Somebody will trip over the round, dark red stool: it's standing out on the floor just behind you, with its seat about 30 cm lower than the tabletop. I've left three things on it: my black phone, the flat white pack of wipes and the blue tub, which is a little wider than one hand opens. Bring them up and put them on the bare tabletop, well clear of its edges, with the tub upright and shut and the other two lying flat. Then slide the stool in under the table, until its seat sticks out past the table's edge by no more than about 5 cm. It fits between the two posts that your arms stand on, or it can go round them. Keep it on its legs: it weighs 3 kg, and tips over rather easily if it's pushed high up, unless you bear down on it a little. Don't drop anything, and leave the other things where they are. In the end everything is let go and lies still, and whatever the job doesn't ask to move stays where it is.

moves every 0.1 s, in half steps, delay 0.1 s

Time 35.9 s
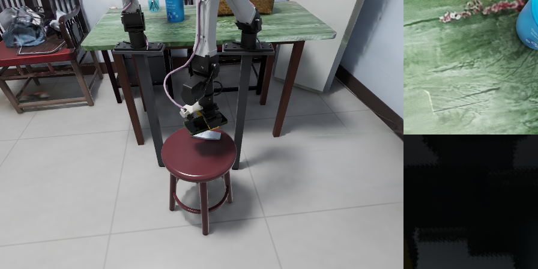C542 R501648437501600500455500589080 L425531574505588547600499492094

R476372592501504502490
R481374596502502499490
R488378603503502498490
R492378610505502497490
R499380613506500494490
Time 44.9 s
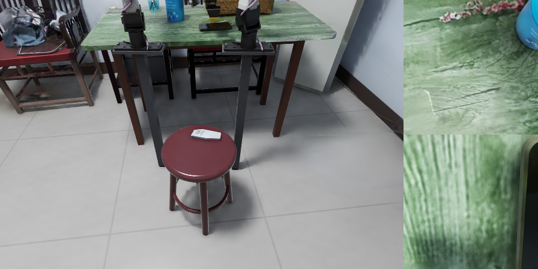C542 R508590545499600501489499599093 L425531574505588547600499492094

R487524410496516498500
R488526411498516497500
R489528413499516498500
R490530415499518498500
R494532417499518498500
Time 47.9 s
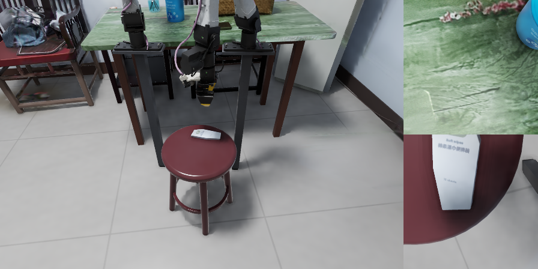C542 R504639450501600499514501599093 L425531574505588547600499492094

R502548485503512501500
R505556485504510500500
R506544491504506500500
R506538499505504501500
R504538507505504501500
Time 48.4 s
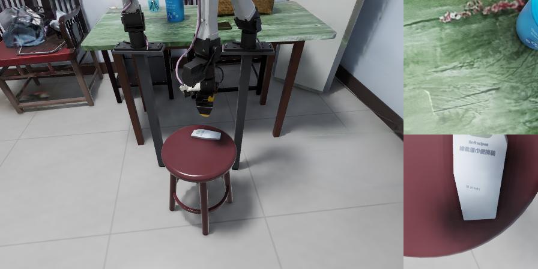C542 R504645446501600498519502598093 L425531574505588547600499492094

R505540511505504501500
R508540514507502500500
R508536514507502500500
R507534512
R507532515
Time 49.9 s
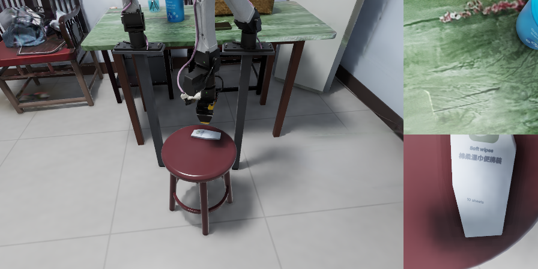C542 R504654446501600499520501598093 L425531574505588547600499492094

R502500508
R502500508
R501500506
hold
hold
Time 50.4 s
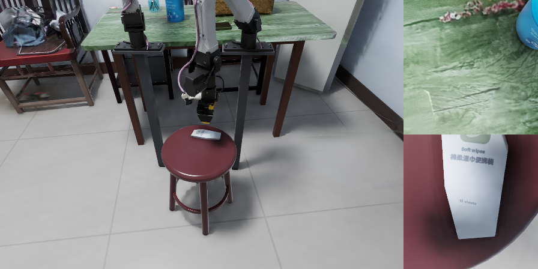C542 R504654447500600500520500598093 L425531574505588547600499492094

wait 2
R497514499
R494528501
R489550502
R482564497498502501500
R476570491
R472570489493500504500
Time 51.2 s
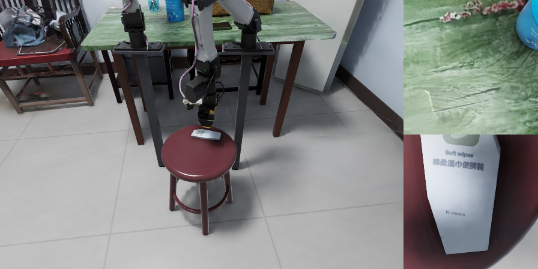C542 R505662449502600503521497598093 L425531574505588547600499492094

R477564489493500504500
R479556489493498504500
R484546489495498503500
R484530489495498503500
R487524489
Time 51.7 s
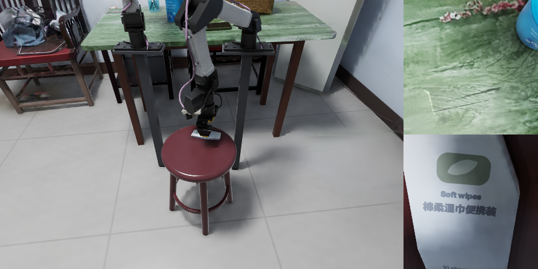C542 R503675448501600502522498598093 L425531574505588547600499492094

R489522493
R491524496
R493524497
R495522499
R493520497
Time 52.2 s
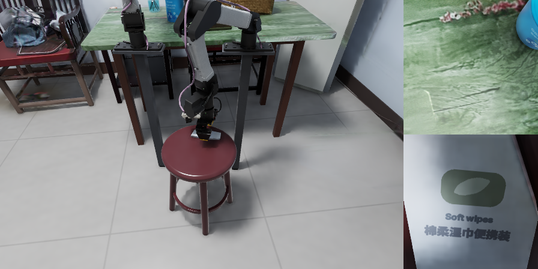C542 R503678448501600501522499598093 L425531574505588547600499492094

R492520495
R493516497
R493510497
R495506499
R495504499
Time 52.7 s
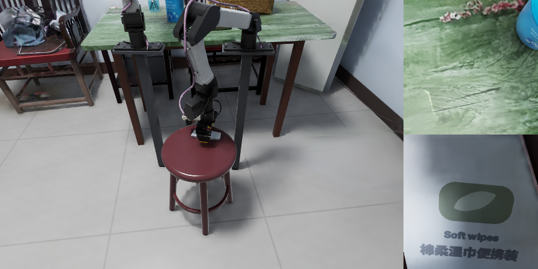C542 R503681448501600501522499598093 L425531574505588547600499492094

R495504499
R495504499
R495504499
hold
hold
hold
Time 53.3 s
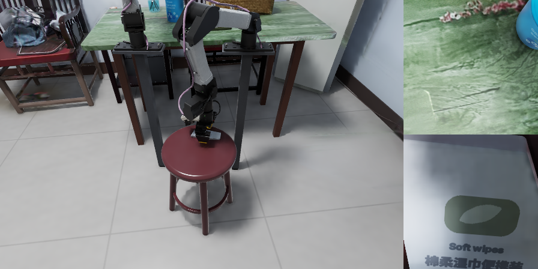C542 R502681448500600500521500598093 L425531574505588547600499492094

R502500499499498498460
R502500499499500498460
R502500499499500498460
R502500499499500498478
R502500499500500500484
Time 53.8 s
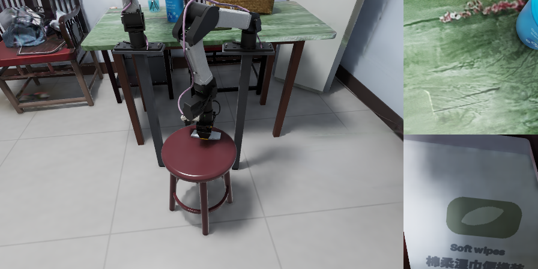C542 R502681448500600500521500598048 L425531574505588547600499492094

R502500499500500500485
R503500501500500500485
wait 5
R503478501
R501456502
R495418508
R484384508
R468366524496496505490
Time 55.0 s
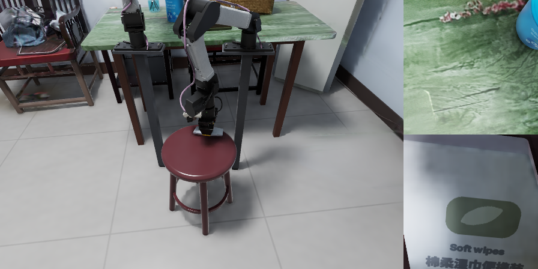C542 R505673451502600502521498598048 L425531574505588547600499492094

R462368549496494505490
R467378576498490501490
R475384593502488499490
R481386596503484498490
R479384592502480499490
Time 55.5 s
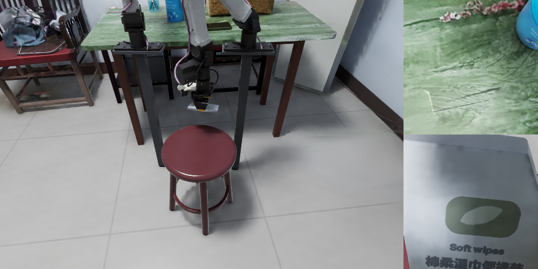C542 R499652464500600499523501597048 L425531574505588547600499492094

R480384594502478499490
R485384598502478496490
R494386602503476493490
R503388601504476491490
R508388601504476488490
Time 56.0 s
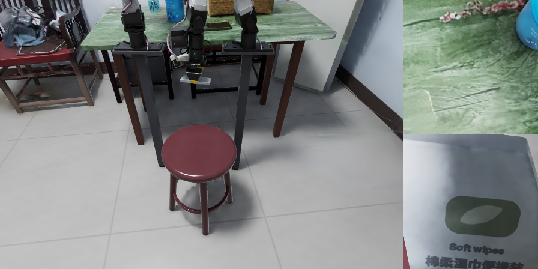C542 R491630483496600499519502598048 L425531574505588547600499492094

R501386598503476489490
R494386597502476492490
R494386597500474493490
R496392594500474493490
R497398591500476493490
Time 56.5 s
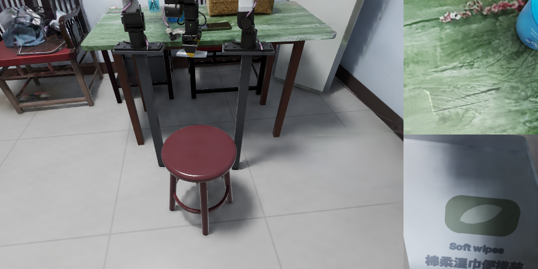C542 R487610504497600500514501599048 L425531574505588547600499492094

R496406582500478493490
R496414578501478495490
R496424570500480496490
R497436568499482494490
R495446569498484492490
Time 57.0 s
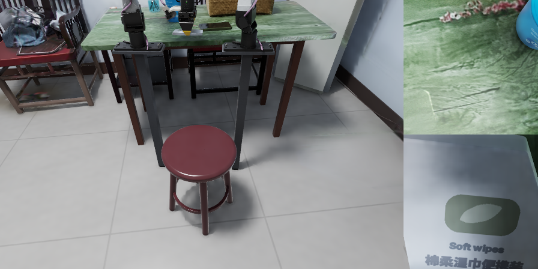C542 R483593524498600500506500600048 L425531574505588547600499492094

R491450569499484494490
R488454573500486496490
R485460575500486496490
R483474576500488496490
R479486576500488496490
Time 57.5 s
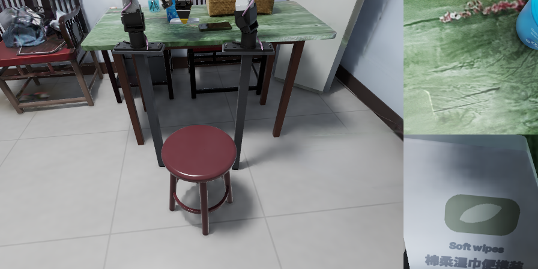C542 R479588538499600500502500600048 L425531574505588547600499492094

R478498575501488497490
R476504576499488498490
R476510576500488500490
R475516574500490500490
R484506547500492500490
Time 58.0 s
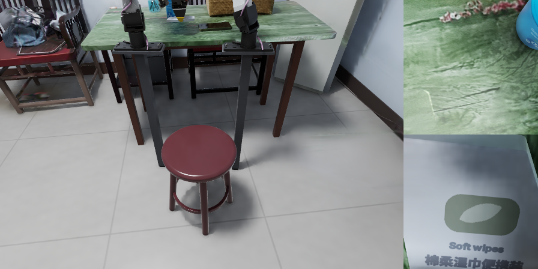C542 R473592554501600499498501600048 L425531574505588547600499492094

R488516533503492501490
R490520525503494501490
R487526529504494502490
R488520526
R490514522505498504490
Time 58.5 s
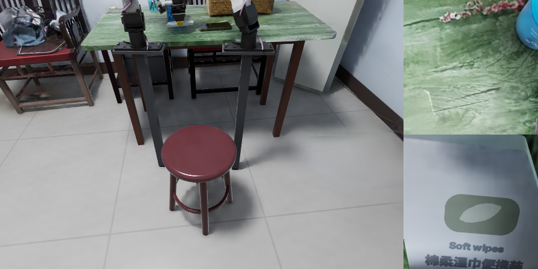C542 R472600559503600497495503600048 L425531574505588547600499492094

R490508518506498506490
R491508515506498506490
R497514511
R501518506
R503520505
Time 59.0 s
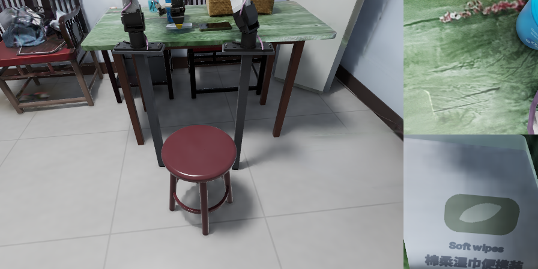C542 R470602561500600499494501600048 L425531574505588547600499492094

R503518505
R503518505
R503510505
R503504505
R503500505
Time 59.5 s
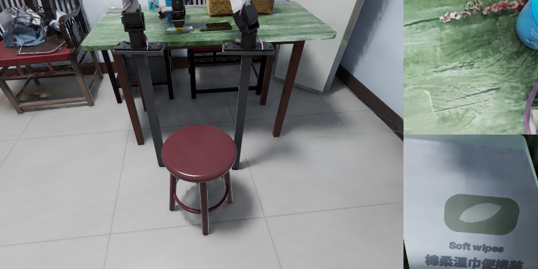C542 R470606561500600499494501600048 L425531574505588547600499492094

R503500505
R505500504
R505500504
R504500502
hold
